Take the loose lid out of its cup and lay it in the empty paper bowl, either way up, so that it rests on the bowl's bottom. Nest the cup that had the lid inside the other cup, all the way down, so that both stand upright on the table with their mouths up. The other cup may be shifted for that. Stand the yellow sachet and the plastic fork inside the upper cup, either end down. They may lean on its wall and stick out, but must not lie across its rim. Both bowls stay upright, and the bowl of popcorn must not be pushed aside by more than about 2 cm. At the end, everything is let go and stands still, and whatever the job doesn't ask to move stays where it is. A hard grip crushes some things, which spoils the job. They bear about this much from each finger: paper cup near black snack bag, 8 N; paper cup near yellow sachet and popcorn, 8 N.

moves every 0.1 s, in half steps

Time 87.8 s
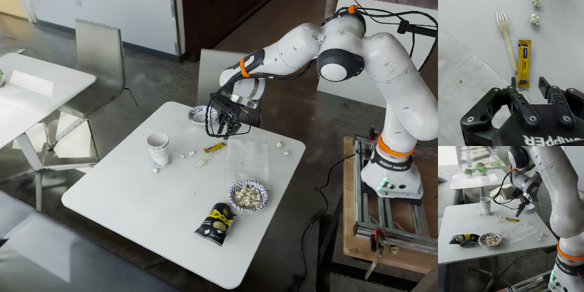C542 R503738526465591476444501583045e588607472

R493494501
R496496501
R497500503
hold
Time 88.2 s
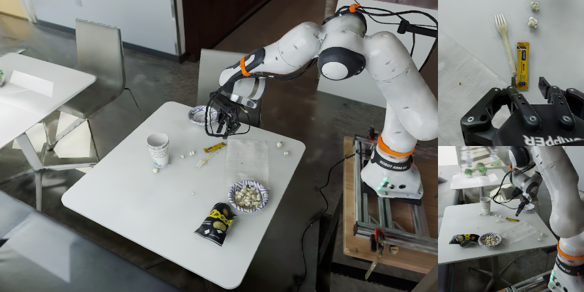C542 R502737526464590476444500583045e588606472

hold
hold
hold
hold
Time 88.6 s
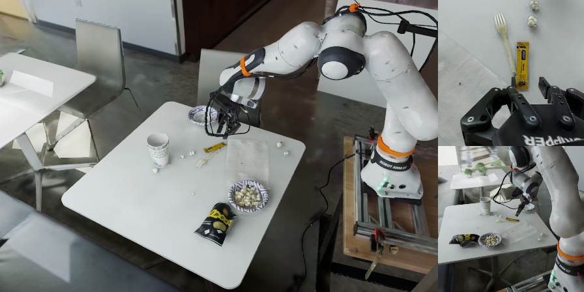C542 R502738526464590476445500583045e588606473

R487520497500504497500
R476540494500506497500
R478554495
R480566501
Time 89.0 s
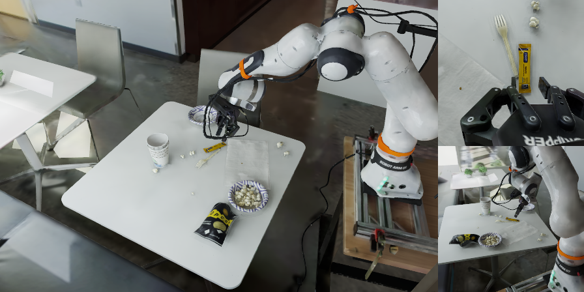C542 R501740523465591477446501584045e587607473

R484562508
R485554513
R489542512
R494532508
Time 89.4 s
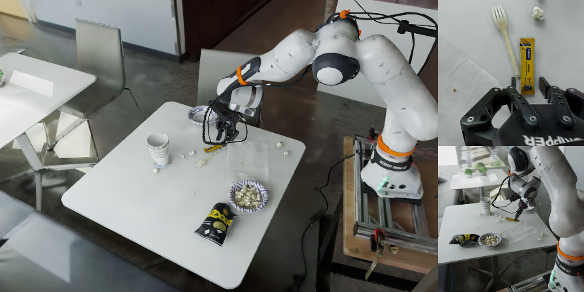C542 R501747523466591477448502585045e585611473

R497526505
R498522504
R497520505
R497518505
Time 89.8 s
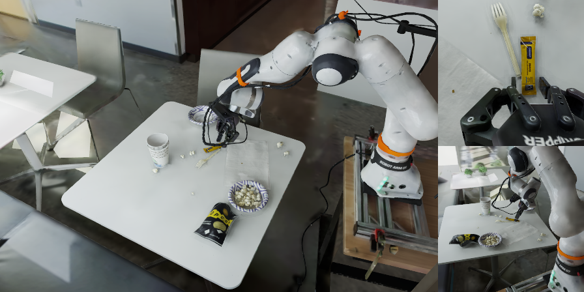C542 R502748523466591477448502586045e585612474

R497518505503498503460
R497516505503498503460
R497516505503498503460
R497514505503496503468
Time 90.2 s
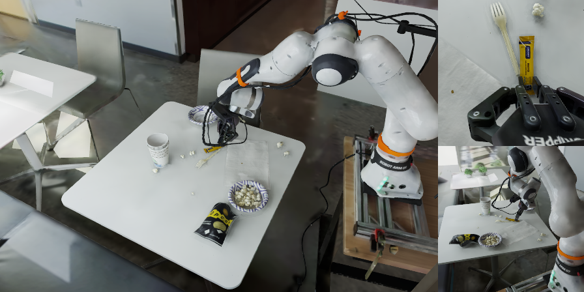C542 R502748523465591478448501586020e585612474

R497514505501496504478
R500514506501496502482
R501516504
R501516504
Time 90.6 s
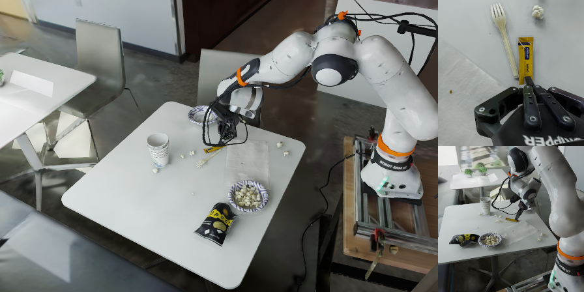C542 R501748523464590477447500585000e584612474

R501514504
R503514503
R504512505
R505512503
R505510503
R505510503
R505510503
R505510503
R505510503
R505510503
R505510503
R505510503
R505510503
R505510503
R505510503
R505510503
R505510503
R505510503
R505510503
R505498503
R505486503
R505466503
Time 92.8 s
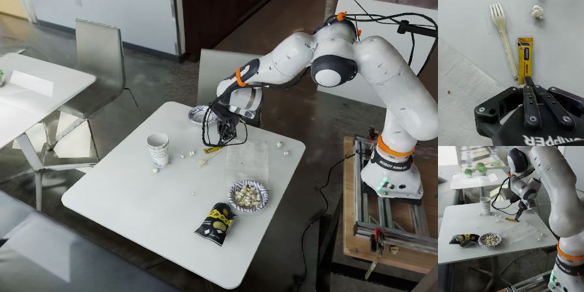C542 R501749524464590478447500585000e584612474

R505446503
R504432499
R504418492
R503424485496502498540
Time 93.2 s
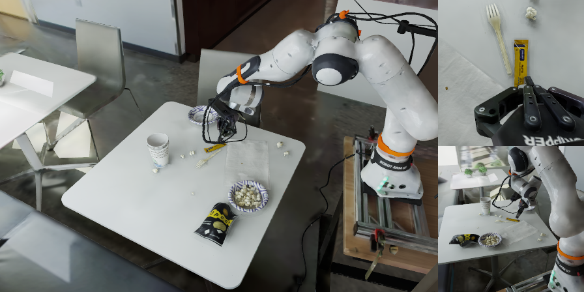C542 R500746527464591479447498584000e585611474

R509436479495502497540
R515452477495502497540
R518464477493502495533
R517468480493502495523
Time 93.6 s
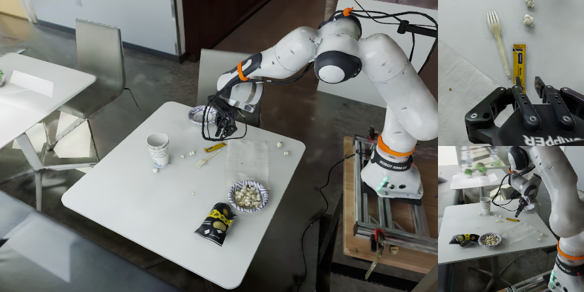C542 R499742526463591480447497585031e586609473

R516468482493502495514
R513466481495502497500
R510468484
R507474486
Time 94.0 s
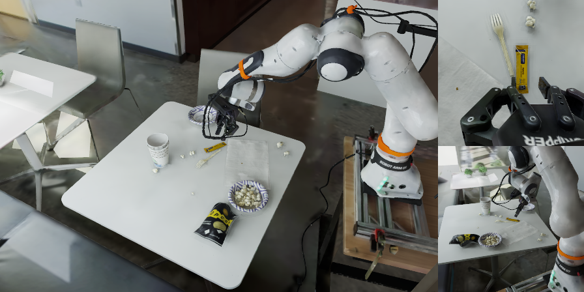C542 R501739525464591478447499585045e588607472

R506486492
R505496496
R501504502
R500508503
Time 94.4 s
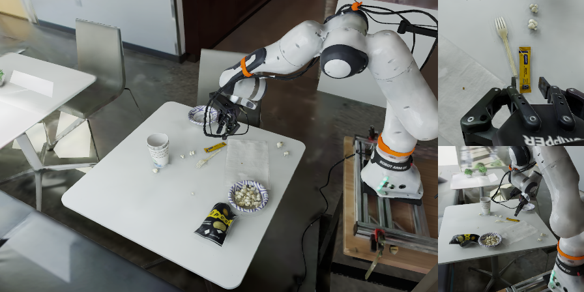C542 R502737524464591478448500585045e589605472

R495506504
R495506504
R495506504
R495506504
R495506504
R495506504
R495504504
R493504504
R493502504
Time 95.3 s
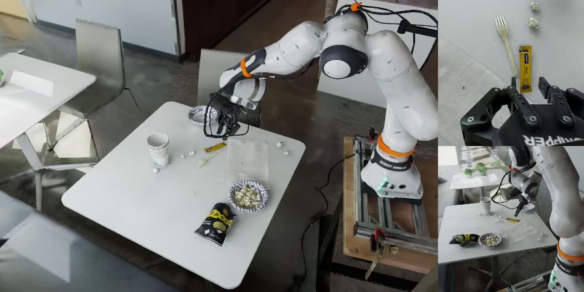C542 R502737524465591478448501585045e589605472

R493502504
R495500504
hold
hold
